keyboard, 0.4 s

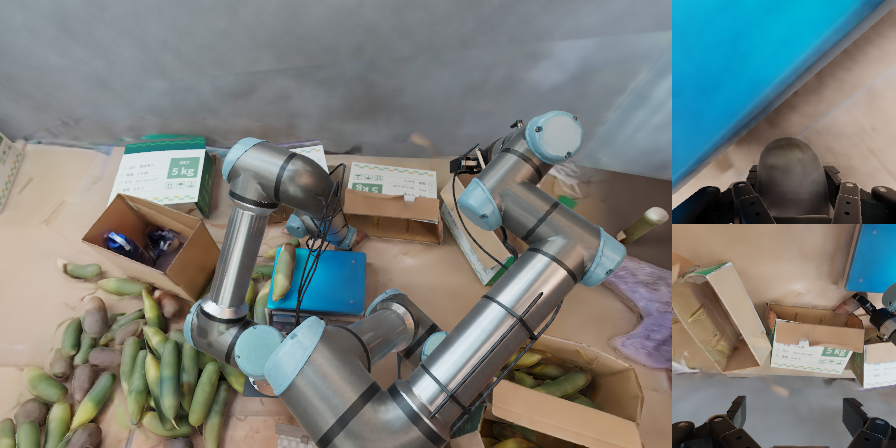R 320 643 525, 1 86 50, -100 0 2, 88. L 21 1237 636, 36 91 -23, -66 42 63, 61. Camera 1272, -1 86 51, 100 1 0

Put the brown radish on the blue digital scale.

L> d1 s3 k1 q3 j1 x40
